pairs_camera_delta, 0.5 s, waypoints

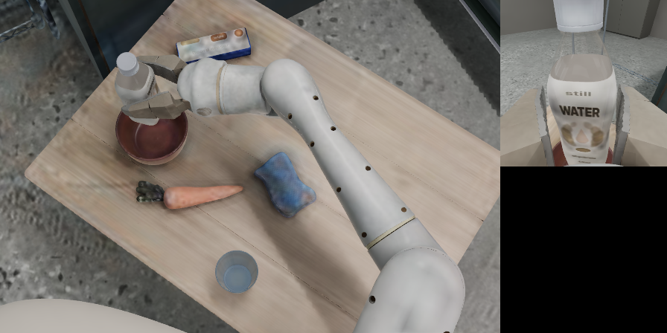R -202 -139 1181, -97 -7 24, 15 -93 33, 66. Camera 1311, 0 -33 -94

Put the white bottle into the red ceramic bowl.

position x=+2 y=+32 z=+97 rotation rx=-0.2 ry=+0.0 rz=+0.1 grip=-40
